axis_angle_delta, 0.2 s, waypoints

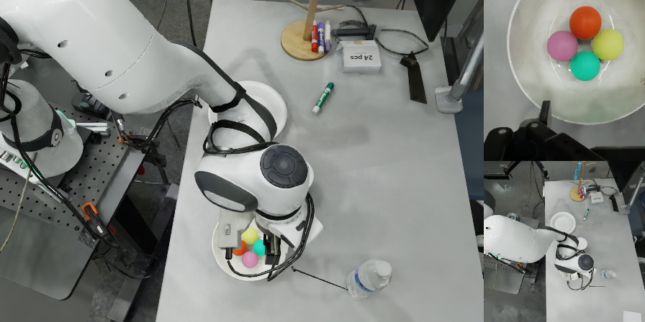R 576 -31 125, 0 0 -100, -31 95 0, 88. Camera 604 -292 985, -15 43 -89, 94 34 0

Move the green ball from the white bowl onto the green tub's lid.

position: 0.0 0.0 0.0; rotation: -0.62 0.56 -0.55 0.1; gripper: 8.9
